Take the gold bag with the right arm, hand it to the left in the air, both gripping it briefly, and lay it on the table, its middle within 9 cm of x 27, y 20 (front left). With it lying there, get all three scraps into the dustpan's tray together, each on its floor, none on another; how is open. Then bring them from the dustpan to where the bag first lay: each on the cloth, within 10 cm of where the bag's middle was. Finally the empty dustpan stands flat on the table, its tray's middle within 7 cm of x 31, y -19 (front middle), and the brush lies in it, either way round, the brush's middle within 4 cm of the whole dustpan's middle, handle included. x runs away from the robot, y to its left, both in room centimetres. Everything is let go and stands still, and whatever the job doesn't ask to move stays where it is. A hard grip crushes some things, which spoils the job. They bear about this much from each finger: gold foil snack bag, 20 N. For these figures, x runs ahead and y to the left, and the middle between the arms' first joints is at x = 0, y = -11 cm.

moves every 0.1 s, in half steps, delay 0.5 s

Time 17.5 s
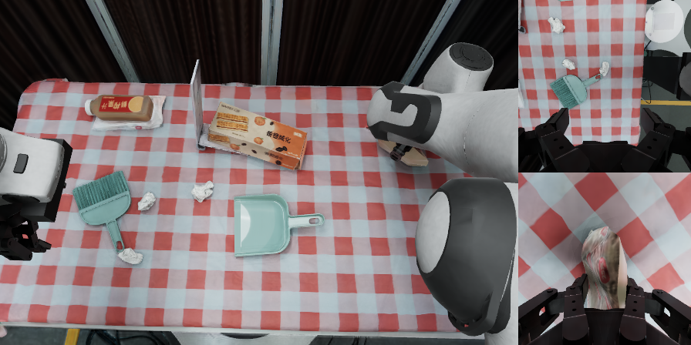C567 R586708354500600500435500424040e560575264 L426639293499600501496501400085e419555173

hold
hold
hold
hold
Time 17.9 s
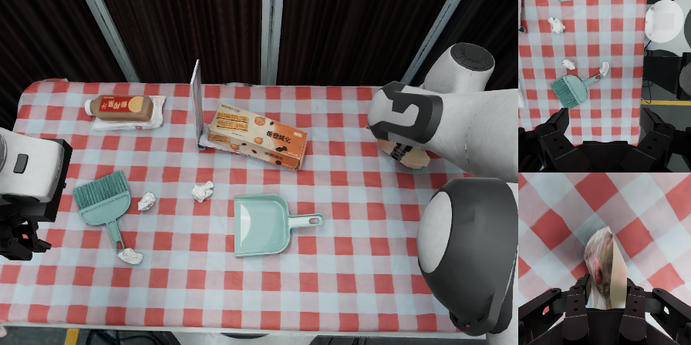C567 R586708354500600500435500424034e560575264 L426639293499600501496501400085e419555173

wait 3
R499500502500500500494 L527510507499500487473
R500500500500500500494 L557520514500500472473
R500500500500500500495 L561522516498500471475
R500470500 L564530517497502469490
R500440500 L564536517497504469500
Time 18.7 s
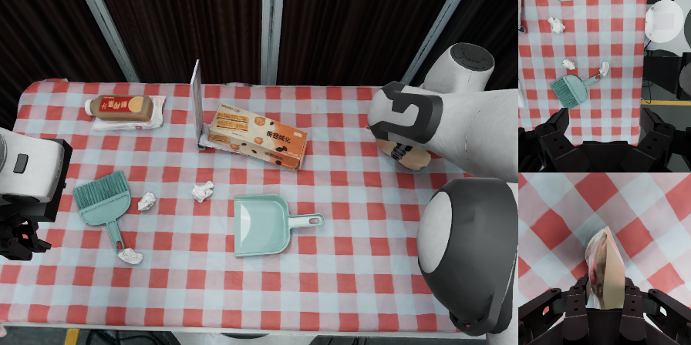C567 R586708354500600500435500424034e560575264 L426639293499600501496501400085e419555173

R500412500 L570538519499504465500
R500420496 L552532516498504473500
R487416484497498503500 L558534517497504469500
R475418475498496506500 L570534519499504465500
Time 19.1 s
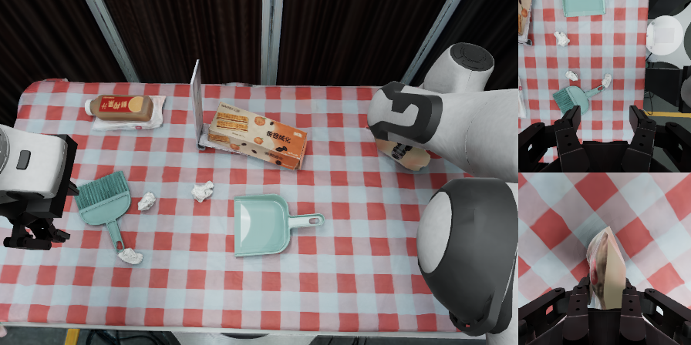C567 R586708354500600500435500424028e560575263 L432639294509600502497502400058e418555174

R472432472498496506500 L566532518498504467500
R451448461500492511500 L568536519498502467500
R431462451502486518500 L568536519498502467500
R420472447504484521500 L570536519499502465500
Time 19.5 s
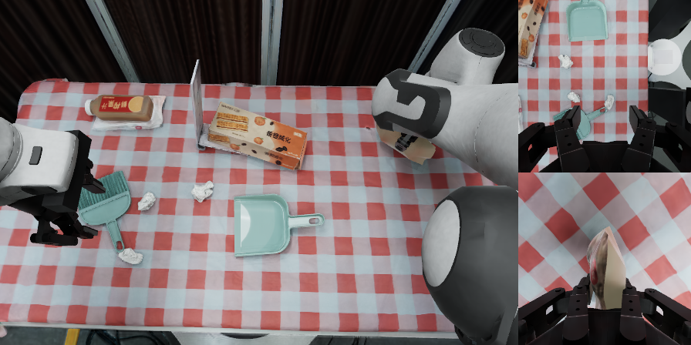C567 R586699356500600502435501424028e559571260 L440643296523597501497502400058e415553179

R413478442504482521500 L568536519499502465500
R415478443506484522500 L568536519498502467500
R419480444508484523500 L567536520500502468500
R444482458509488516500 L550530516501502477500
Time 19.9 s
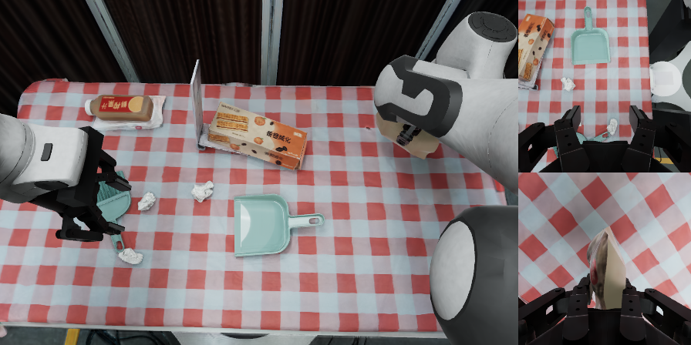C567 R583690354499600502437501423028e557566255 L448645298536593501497502400058e413552183

R445484459509488516500 L549532517501502477500
R439482458510488517500 L552530516500502474500
R427482456510486519500 L561532520499502470500
R445484465509488514500 L546528519500502478500
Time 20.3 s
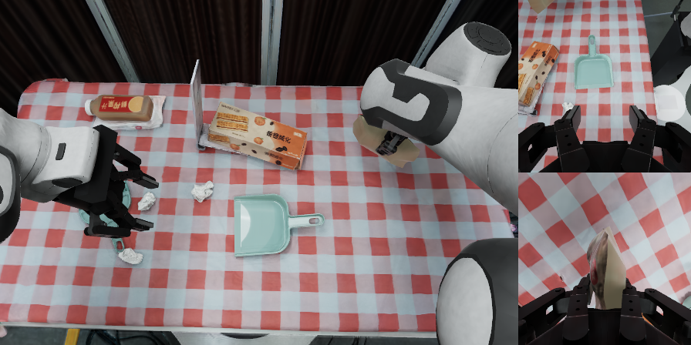C567 R568687346487599503445495417028e555561248 L460649300554584500498502400058e410550191

R444482463509488514500 L527524517483482489500
R438480462510488517500 L513516516465464495500
R429480457510486519500 L507506516449448497500
R447482466507490514500 L506502513460458499500
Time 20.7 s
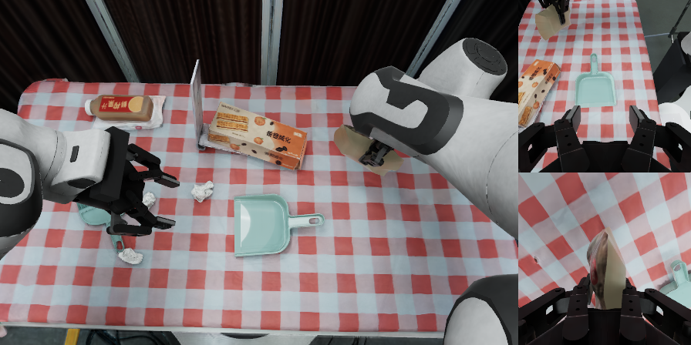C567 R557686340478597504452493413028e553557243 L468652302565576500497502400058e410549198

R443482464507488514500 L504502512455454499500
R438480462509488516500 L504502510451448500500
R426478458512484520500 L503504508442442500500
R445480465509488514500 L503504508455456499500
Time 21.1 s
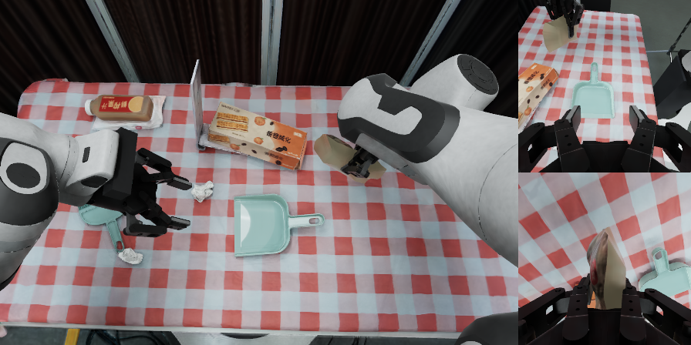C567 R547685335469595505459492409028e551555238 L472655302570571499506492401058e411548203

R441478464507488516500 L503504508453454499500
R436476461509488516500 L506504507449450499500
R420476457509484521500 L506506507441442498500
R437478464507486516500 L507506505453456499500
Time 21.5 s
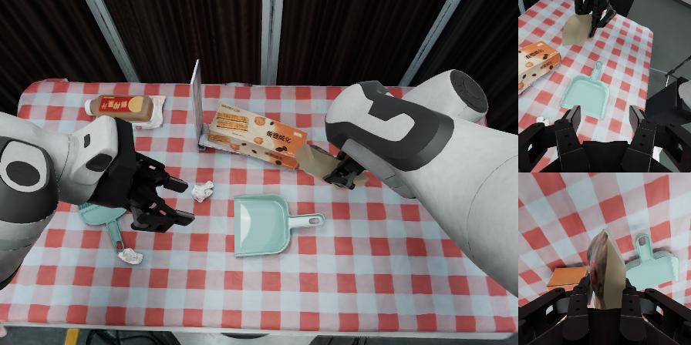C567 R537684329462592506465492407028e549553234 L472654303570571499530469410058e412548203

R431476462506486517500 L505506504451454498500
R425474461507486520500 L505506504447450498500
R414472457508484523500 L504504506441442498500
R432476466506486517500 L506504507453456499500
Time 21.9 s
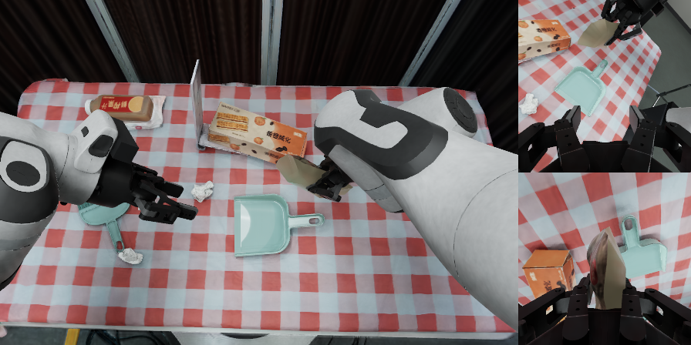C567 R529683325456589507471493405028e548552231 L471654303570571500548453426058e412548203

R431476464507486516500 L507504505453456499500
R424474463508486518500 L507504505449450497500
R419472461509484521500 L507504505443446497500
R432474466508488518500 L507506505454456497500
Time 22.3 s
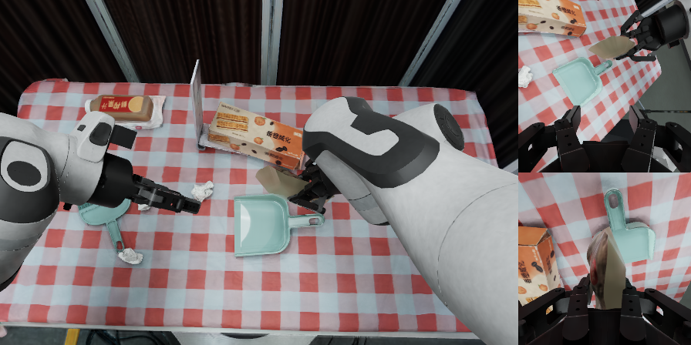C567 R517682318447585506479494402028e545550227 L471655303570571500565436459058e413548203

R439474469507488516500 L505506504458462498500
R448476475507490516500 L504506506462466498500
R451476478505490515500 L506504507465468497500
R455476482506492513500 L506504507469472496500
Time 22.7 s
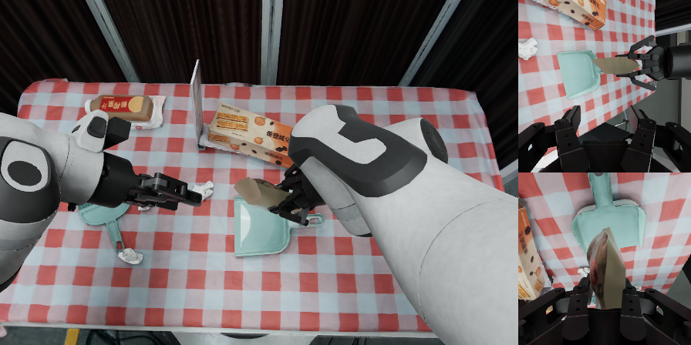C567 R507681313441580504487495401028e543550225 L472654303570572500571430493058e414548202

R460478486504494512500 L506504507475476499500
R464478488504494510500 L506504507477480497500
R468478489504496510500 L507504505481484499500
R470478490504496510500 L506504507482484497500
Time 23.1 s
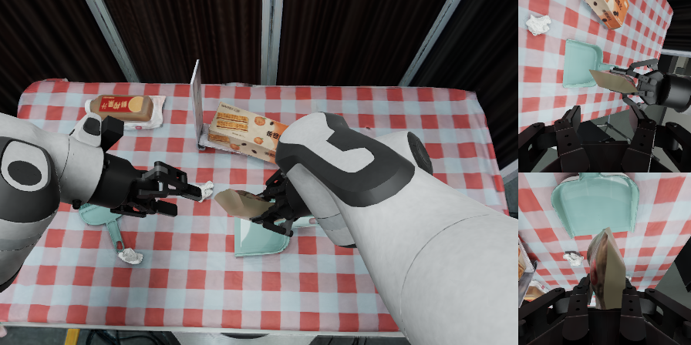C567 R499680308436576502493497400028e542549223 L471655303570572500570432521058e415547202

R471478491504496510500 L507504505484486498500
R471478491504496510500 L507504505484486498500
R476478495503496508500 L507504505486490499500
R480480496503498508500 L507504505460464497500
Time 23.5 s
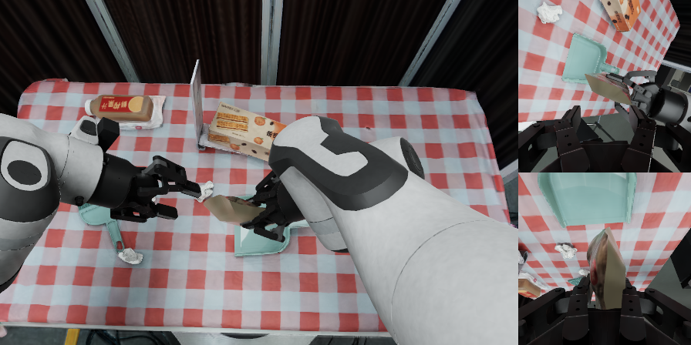C567 R494679305433574501496498400028e541549222 L471655303570572500567435536058e415547202

R483480500503498508500 L507504505436438498500
R485480500503498508500 L506504507416418499500
R487480501502498505500 L506502507408410498500
R488480502502500505500 L506502507405406496500
